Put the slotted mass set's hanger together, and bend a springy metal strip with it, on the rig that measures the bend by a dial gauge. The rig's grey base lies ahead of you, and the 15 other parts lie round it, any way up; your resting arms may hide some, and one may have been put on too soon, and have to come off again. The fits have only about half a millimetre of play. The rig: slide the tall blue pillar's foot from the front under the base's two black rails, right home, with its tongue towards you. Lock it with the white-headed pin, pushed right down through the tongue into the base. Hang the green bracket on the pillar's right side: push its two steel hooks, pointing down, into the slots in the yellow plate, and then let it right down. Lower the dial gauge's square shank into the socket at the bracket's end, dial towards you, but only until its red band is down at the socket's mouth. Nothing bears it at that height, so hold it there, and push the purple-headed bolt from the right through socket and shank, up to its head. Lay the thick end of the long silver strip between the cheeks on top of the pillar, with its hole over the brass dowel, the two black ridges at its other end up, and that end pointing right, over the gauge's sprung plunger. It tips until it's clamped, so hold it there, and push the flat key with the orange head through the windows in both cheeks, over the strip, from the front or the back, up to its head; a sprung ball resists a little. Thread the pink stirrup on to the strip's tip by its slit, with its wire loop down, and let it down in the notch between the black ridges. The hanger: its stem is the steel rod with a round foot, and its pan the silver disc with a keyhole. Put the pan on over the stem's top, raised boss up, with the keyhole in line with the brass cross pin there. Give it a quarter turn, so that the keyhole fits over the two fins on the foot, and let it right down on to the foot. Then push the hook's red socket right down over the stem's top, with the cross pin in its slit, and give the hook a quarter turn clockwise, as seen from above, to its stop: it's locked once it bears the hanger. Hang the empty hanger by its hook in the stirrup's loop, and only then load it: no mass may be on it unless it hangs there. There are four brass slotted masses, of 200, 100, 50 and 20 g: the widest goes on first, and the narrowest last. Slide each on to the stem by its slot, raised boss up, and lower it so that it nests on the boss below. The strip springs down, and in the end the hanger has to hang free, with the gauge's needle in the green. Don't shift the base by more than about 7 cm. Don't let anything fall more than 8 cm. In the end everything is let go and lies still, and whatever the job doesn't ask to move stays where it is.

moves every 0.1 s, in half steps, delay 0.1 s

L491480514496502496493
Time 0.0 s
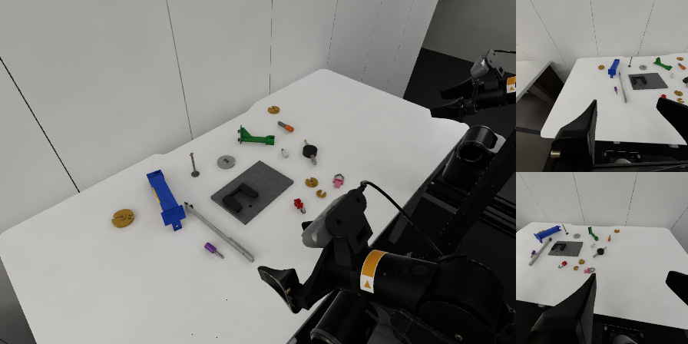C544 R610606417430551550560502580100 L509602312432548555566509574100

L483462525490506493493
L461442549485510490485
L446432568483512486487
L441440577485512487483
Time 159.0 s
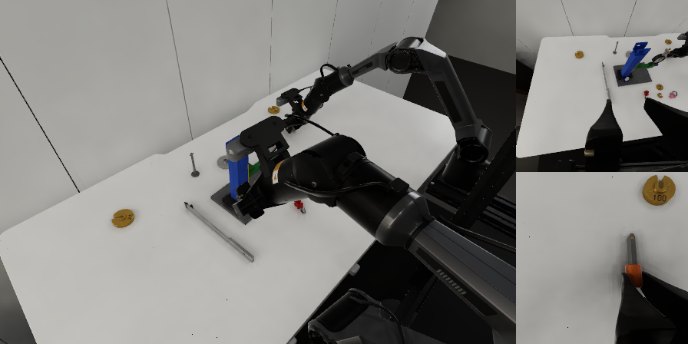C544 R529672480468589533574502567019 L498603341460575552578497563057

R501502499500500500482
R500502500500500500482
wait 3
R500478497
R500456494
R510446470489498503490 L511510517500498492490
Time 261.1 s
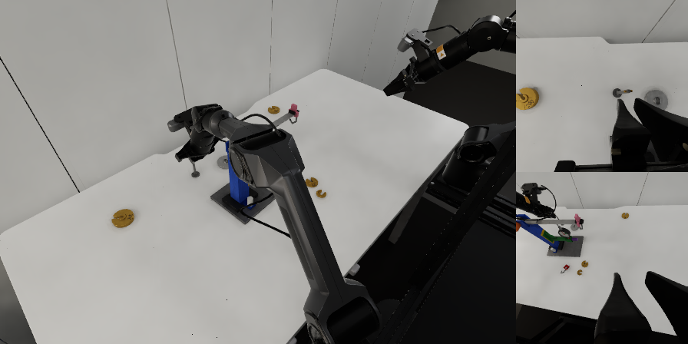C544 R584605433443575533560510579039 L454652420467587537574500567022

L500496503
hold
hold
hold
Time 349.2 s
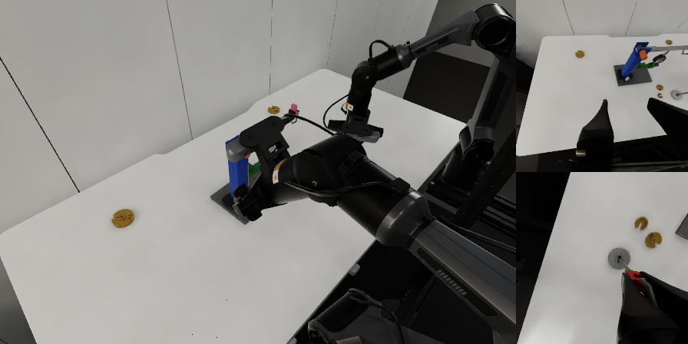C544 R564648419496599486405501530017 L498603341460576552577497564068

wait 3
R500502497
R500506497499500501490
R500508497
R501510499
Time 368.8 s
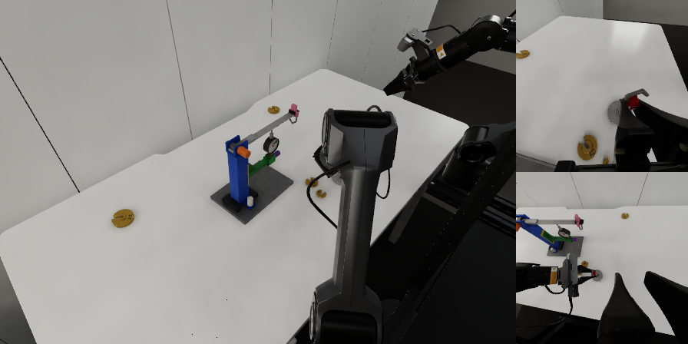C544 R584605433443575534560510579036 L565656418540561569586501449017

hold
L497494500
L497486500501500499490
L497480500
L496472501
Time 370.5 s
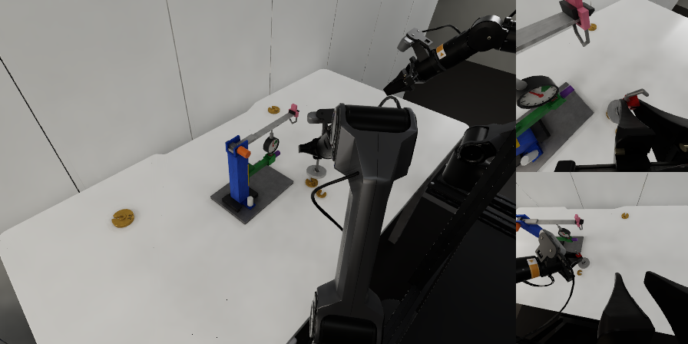C544 R584605433443575534560510579036 L541646419491573568599501512017

L447492534506454503490
L446490533508452503490
L446486530511454503490
L447482529513454504490
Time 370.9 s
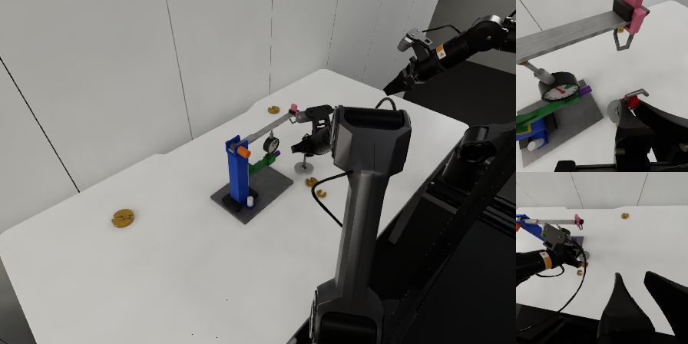C544 R584605433443575534560510579036 L532647424471572564593504538017

L449478524514456506490
L451476522515456507490
L454474519518458507490
L460472516517462506490
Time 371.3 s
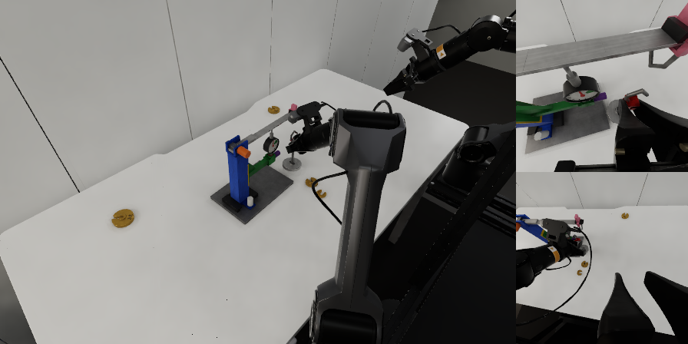C544 R584605433443575534560510579036 L524646427453566558580504560017

L469474514515470505490
L481474518513482504490
L491476520508488503490
L497476523507494504490
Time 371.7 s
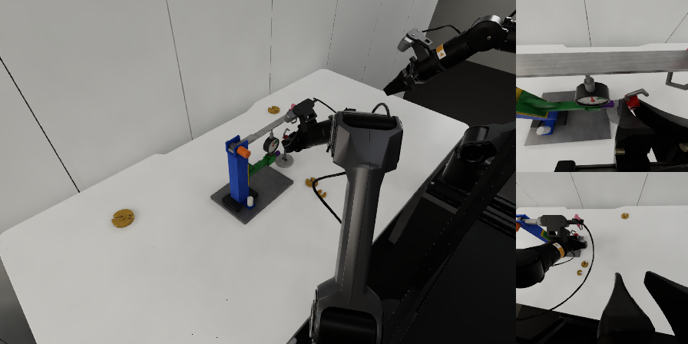C544 R584605433443575534560510579036 L520645430444562555571502570017

L500476523506496503490
L502478520
L504480518
L504482513
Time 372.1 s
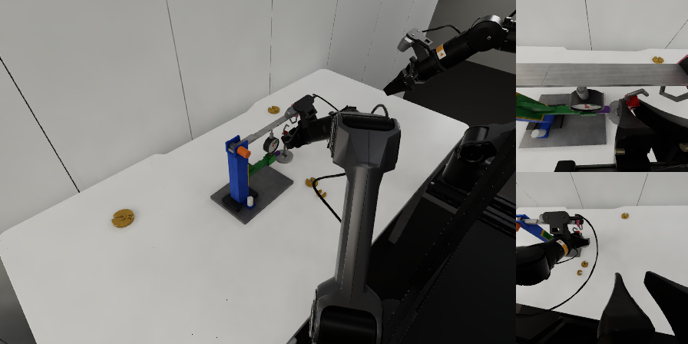C544 R584605433443575534560510579036 L520644433443561555569501572017

L501484507
L500484506
L500484506
L500484506
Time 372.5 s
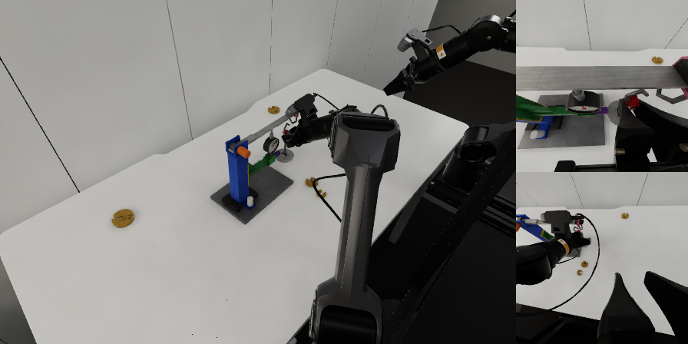C544 R584605433443575534560510579036 L520644433443561554569501572017

L499484504
L500486503
L500488503
L500488503
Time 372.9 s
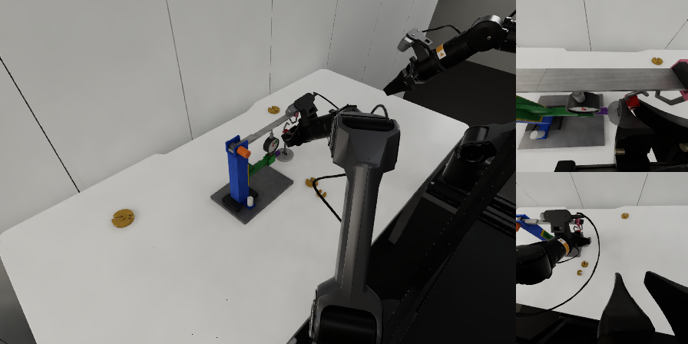C544 R584605433443575534560510579036 L520643433442561555569501572017

L500490503
L501492501
L500494500
L500494500
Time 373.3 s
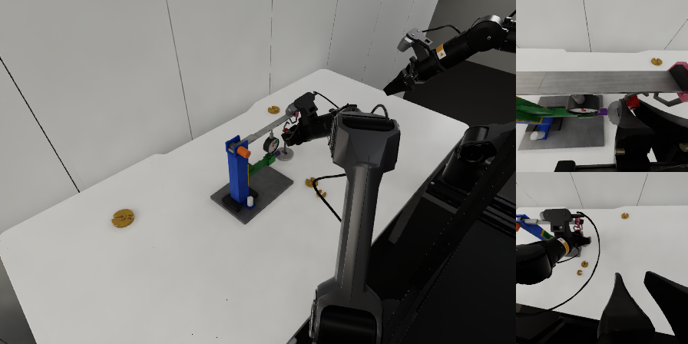C544 R584605433443575534560510579036 L520642434442560555569501572017

hold
hold
hold
hold
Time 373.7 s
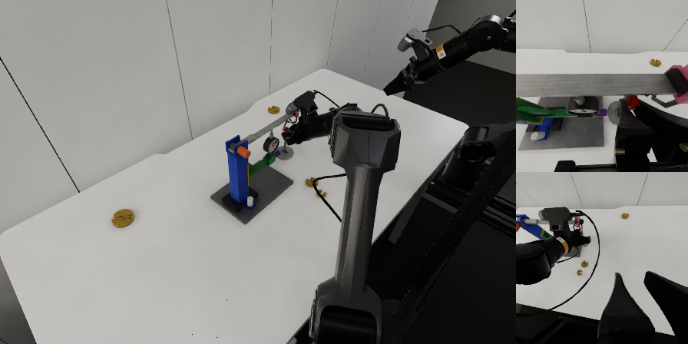C544 R584605433443575534560510579036 L520642434442560555569501572017

L506500503
L511498506
L514498512
L514504512
L512512513
L511516512
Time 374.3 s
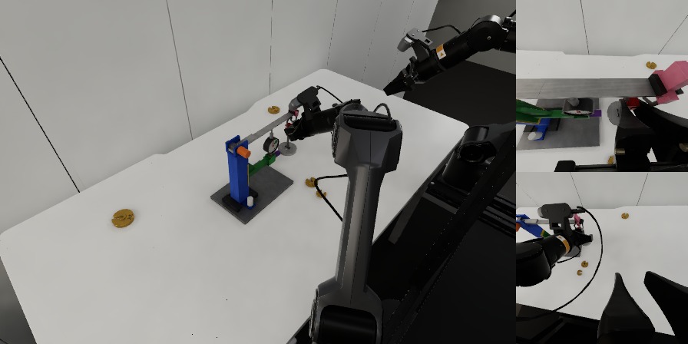C544 R584605433443575534560510579036 L523639436443559556570499572017

L511516512
L511516512
L511522509497502500490
L511528509
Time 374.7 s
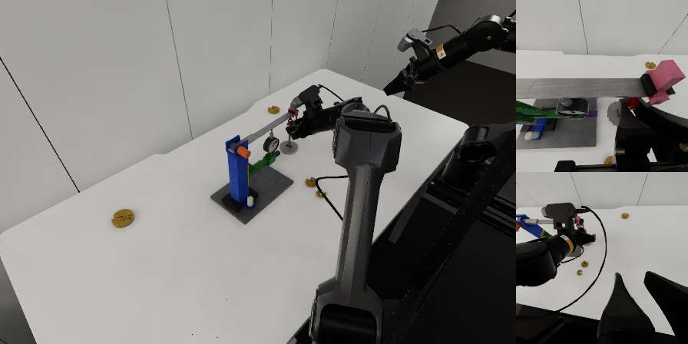C544 R584605433443575534560510579036 L523640438442560555569500573017

L511532506
L510534507
L507528507
L506528506
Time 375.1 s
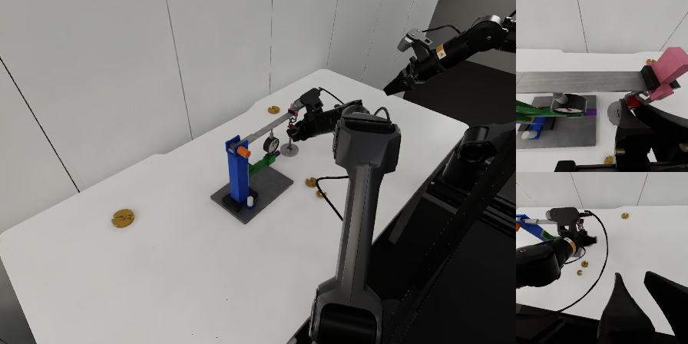C544 R584605433443575534560510579036 L524643438442560555569501572017

L506528506
L504526504
L504524504
L504522501
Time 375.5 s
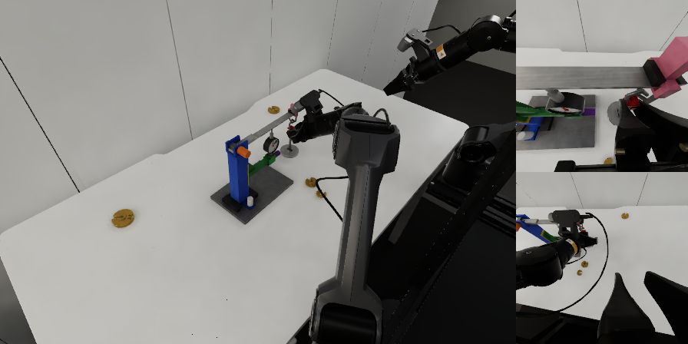C544 R584605433443575534560510579036 L524644438442560555569500572017

L504520501
L504520501
L504520501
L504518501
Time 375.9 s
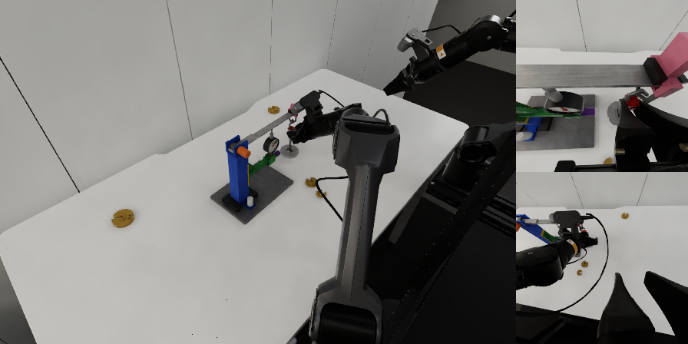C544 R584605433443575534560510579036 L524645438442560556570500572017

L501512501
L500508500
L500504500
L500504500
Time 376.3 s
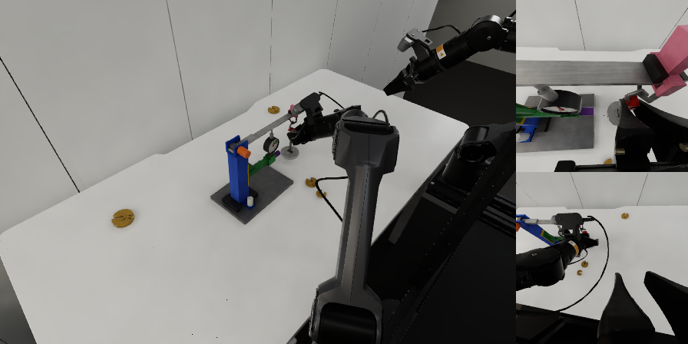C544 R584605433443575534560510579036 L525646438443560556570500571017

L499504499
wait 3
L500502500500500500504
L500500500
L500500500500500500508
L501498499
L501498499500500500514
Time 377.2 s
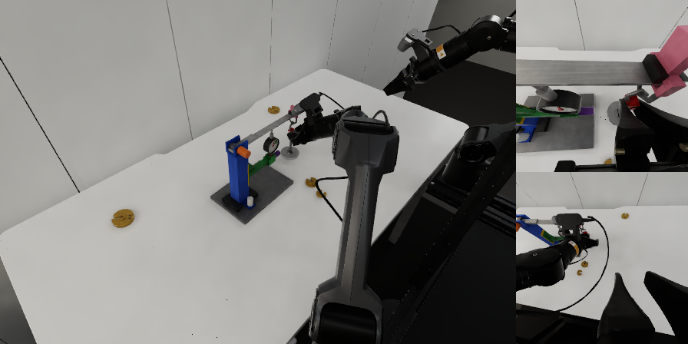C544 R584605433443575534560510579036 L525646438443560556570501571017

hold
L503496500501500499496
L503496500501500499489
L501496499
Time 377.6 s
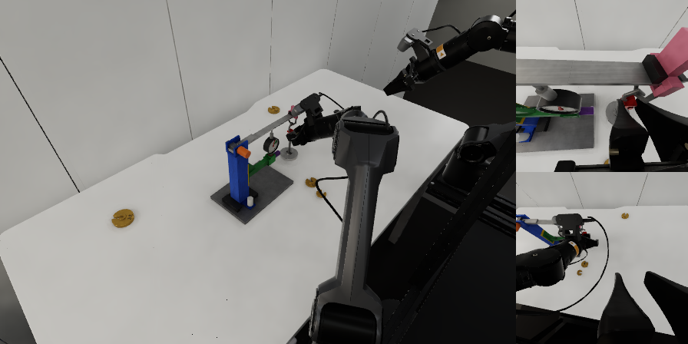C544 R584605433443575534560510579036 L525646438443560556570501571020

L501494499
L501494499500498500507
L501492501501498501507
L511480492
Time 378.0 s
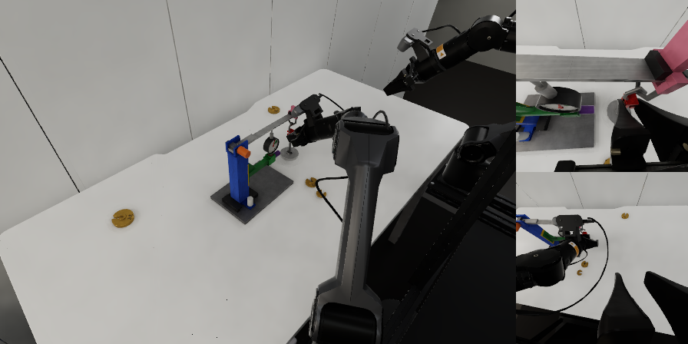C544 R584605433443575534560510579036 L525647438443561556570500571026

L520472481
L526466472
L526466467
L515480475
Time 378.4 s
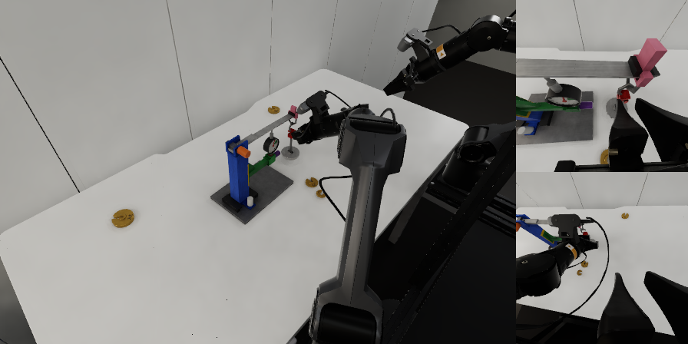C544 R584605433443575534560510579036 L530641435443560557571500570026

L503492483
L496500490
L493504493
L493502493
